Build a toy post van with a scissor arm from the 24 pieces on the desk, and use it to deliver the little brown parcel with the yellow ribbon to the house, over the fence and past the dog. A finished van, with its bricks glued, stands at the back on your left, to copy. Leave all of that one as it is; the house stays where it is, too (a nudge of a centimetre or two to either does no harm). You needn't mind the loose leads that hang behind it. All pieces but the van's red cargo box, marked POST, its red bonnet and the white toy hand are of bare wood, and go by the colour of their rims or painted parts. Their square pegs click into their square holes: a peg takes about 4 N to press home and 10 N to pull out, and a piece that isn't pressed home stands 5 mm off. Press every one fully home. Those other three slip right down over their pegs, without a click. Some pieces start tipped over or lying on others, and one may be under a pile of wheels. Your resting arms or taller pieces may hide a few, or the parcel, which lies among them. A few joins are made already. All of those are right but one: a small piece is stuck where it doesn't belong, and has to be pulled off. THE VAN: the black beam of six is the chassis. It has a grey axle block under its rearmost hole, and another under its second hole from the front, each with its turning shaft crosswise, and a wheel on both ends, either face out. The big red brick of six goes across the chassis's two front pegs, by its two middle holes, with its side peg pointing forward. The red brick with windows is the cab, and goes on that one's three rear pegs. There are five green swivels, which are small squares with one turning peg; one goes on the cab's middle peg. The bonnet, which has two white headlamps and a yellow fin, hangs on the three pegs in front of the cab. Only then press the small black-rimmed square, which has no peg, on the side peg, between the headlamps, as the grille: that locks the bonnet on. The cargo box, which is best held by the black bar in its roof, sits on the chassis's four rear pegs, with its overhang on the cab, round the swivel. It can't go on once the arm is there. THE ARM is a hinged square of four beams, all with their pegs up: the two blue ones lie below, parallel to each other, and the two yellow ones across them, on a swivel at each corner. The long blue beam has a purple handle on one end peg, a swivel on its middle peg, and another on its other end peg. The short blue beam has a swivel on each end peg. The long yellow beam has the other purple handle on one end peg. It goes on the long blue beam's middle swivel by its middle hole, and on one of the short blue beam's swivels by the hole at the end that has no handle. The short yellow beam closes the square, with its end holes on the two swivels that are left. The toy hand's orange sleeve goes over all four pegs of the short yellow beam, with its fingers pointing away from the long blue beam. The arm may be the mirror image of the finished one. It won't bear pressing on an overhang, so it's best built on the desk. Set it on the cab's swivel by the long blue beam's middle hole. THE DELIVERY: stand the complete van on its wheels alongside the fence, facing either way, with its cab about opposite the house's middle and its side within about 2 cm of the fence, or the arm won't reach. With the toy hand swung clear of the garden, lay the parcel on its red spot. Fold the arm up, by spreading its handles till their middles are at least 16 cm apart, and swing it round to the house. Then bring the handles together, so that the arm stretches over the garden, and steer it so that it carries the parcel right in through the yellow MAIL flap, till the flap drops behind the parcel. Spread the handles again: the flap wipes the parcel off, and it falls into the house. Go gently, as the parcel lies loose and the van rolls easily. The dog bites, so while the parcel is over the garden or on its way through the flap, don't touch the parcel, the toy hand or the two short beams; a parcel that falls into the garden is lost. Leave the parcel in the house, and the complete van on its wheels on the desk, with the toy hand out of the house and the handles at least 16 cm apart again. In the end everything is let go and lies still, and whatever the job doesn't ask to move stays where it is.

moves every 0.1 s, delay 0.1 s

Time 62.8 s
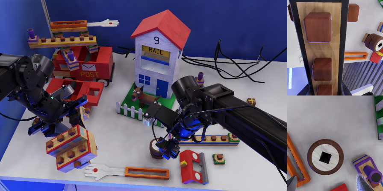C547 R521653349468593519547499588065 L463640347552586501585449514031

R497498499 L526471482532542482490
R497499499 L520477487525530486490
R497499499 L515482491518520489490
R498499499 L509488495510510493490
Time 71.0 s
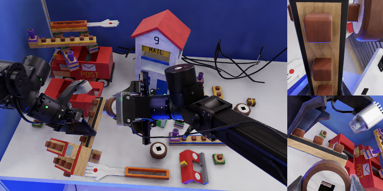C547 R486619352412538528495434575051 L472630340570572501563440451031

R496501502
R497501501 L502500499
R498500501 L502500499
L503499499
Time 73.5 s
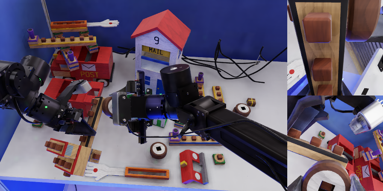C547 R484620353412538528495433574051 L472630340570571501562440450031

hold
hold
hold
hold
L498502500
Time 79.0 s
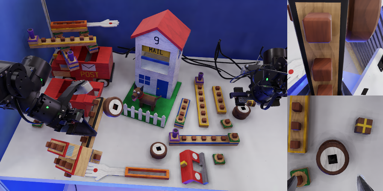C547 R591654387499592539600500502065 L473630340570572501563440451031

R503504500
R503502499
R502501499
R502501499
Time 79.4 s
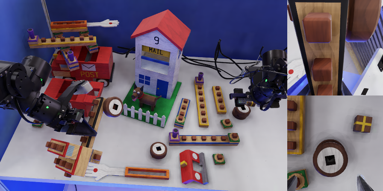C547 R592656387499592538600500501065 L473630340570572501563440451031

R502501499
hold
hold
hold
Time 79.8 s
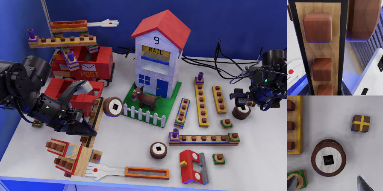C547 R592656387501592538600499500065 L473630340570572501563440451031

hold
R500509503
R500517506
R500525510
R500527511501500500500
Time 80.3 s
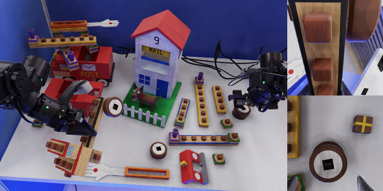C547 R592660388501593538600499500065 L473630340570572501563440451031

R500520510
R501513509
R501506506501500500460
R500501503501500500460
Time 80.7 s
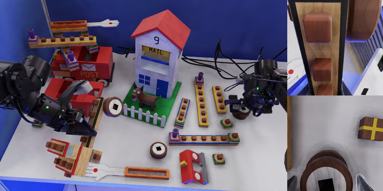C547 R592668391501593538600499500058 L473630340570572501563440451031

R500498502501500500460
R500498502501500500460
R500498502501500500460
R500498502501500500460
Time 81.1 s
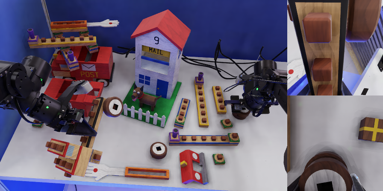C547 R592668391501593538600499500051 L472630340570572501563440451031

R500498502
hold
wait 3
R500492500
R500484500
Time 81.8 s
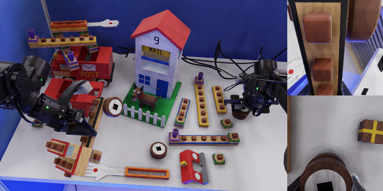C547 R593667391501592539600499500051 L472630340570572501563440451031

R492478500501498501490
R484476500502496501490
R460477502506489500490
R442479504510484500490
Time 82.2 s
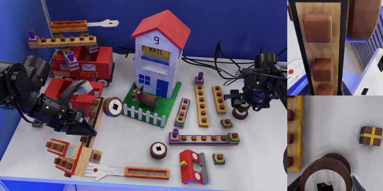C547 R589661392500591541600499502051 L472630340570572501563440451031

R428482502513480501490
R427483500515479501490
R430482495516479501490
R431482491516479501490
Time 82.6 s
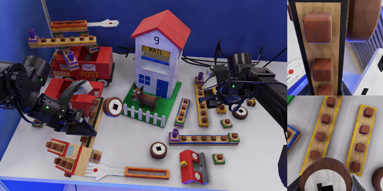C547 R563656391488585552597498526051 L472630340570572501563440451031

R432483484516480502490
R433483479516480503490
R435483473516479503490
R437482470516479503490
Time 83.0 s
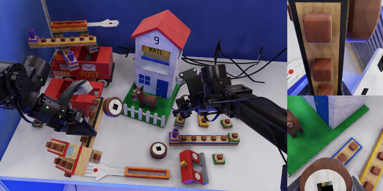C547 R537651383471574560587494549051 L472630340570572501563440451031

R440483463516480504490
R443483459517480505490
R447484454517480505490
R450483451517480505490
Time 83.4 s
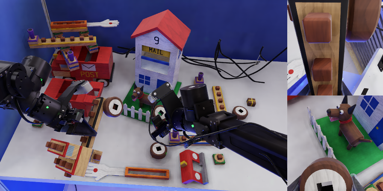C547 R515647367452561562572487568051 L472630340570572501563440451031

R455483446516480506490
R459484443516480507490
R465485439516480507490
R469485437517480507490
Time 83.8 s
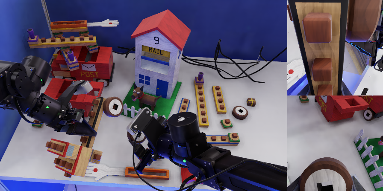C547 R498643345432546557554479581051 L472630340570572501563440451031

R477486445515483507490
R483488452513485507490
R488494472509491505490
R490498488505495503490
